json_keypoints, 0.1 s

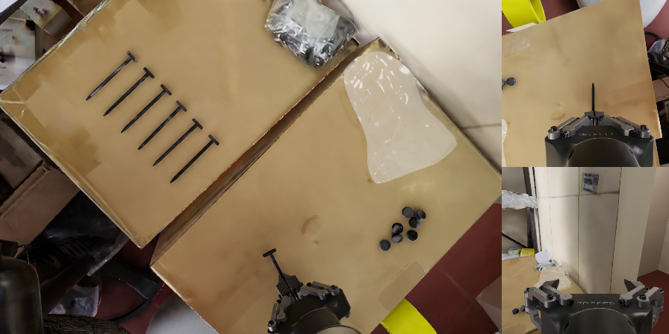R 420 -334 205, 93 27 -25, 27 -96 0, 102. L 418 25 96, 15 9 -98, -48 88 0, 3. Camera 596 150 729, -5 -12 -99, 1 -99 12
{"right": {"points": [308.1, -366.0, 235.3, 403.1, -275.6, 205.1, 436.3, -392.8, 204.6]}, "left": {"points": [399.6, 14.9, 214.5, 412.5, 35.5, 96.4, 423.6, 15.4, 96.4]}}

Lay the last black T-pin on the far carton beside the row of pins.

{"left": {"points": [399.4, 15.8, 216.4, 412.7, 35.2, 98.3, 422.4, 17.7, 98.2]}}
